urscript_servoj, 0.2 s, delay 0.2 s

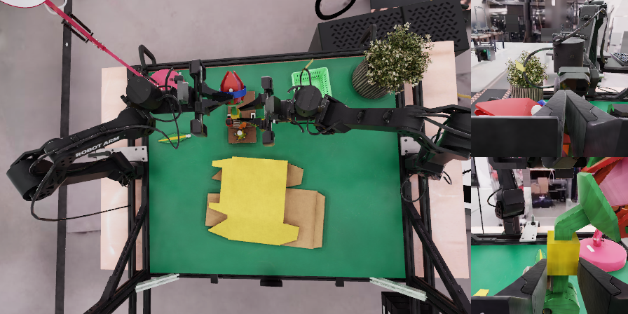R joints -22 113 58 48 -21 -2, 147 65 179, 1 99 -12, 100 -1 -1, 22. L joints 40 81 36 45 40 0, 167 85 273, 0 -100 2, -100 0 1, 0. Camera 0 1 854, 4 12 -99, -2 -99 -12
servoj([-0.3837, 1.9806, 1.0206, 0.8355, -0.3748, -0.0276]) # right
rq_move(184) # right
servoj([0.6987, 1.4203, 0.6298, 0.7887, 0.6954, -0.0071]) # left
rq_move(255) # left

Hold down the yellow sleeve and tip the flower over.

rq_move(255) # right
servoj([0.7685, 1.5536, 0.6378, 0.9113, 0.7681, -0.0043]) # left
